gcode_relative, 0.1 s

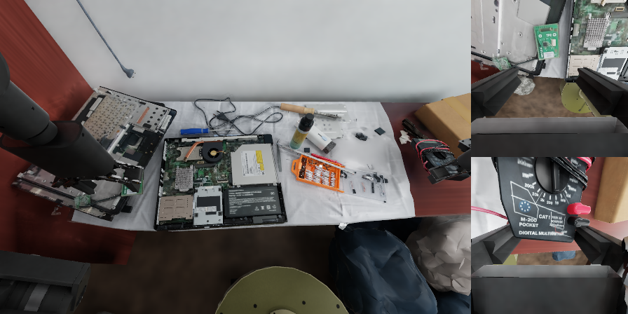R 426 -422 58, 2 -25 -97, 11 -96 25, 74. L 404 423 131, -1 1 -100, 1 -100 -1, 78. Camera 240 184 555, 48 -5 -88, -6 -100 2

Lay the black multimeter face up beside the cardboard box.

T1 G91 G1 X-2.5 Y-2.4 Z-0.8 A0.0 B-0.1 C-1.5 S55.5
